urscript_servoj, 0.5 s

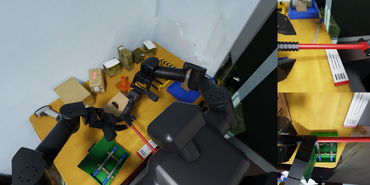R joints -53 -45 56 -93 15 -61 60, 360 -18 177, -12 69 -72, -12 71 70, 22. L joints -100 41 -112 -96 -8 -49 -28, 319 -9 170, -25 -65 -71, 11 71 -69, 55. Camera 21 188 1002, 41 -38 -83, -68 -73 0
servoj([-0.9278, -0.7906, 0.9765, -1.6148, 0.2661, -1.0667, 1.0481]) # right
rq_move(203) # right
servoj([-1.7415, 0.7084, -1.9618, -1.6787, -0.1464, -0.8630, -0.4911]) # left
rq_move(125) # left

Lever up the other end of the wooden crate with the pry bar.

rq_move(255) # right
servoj([-1.7370, 0.7010, -1.9615, -1.6773, -0.1476, -0.8550, -0.4889]) # left
rq_move(255) # left
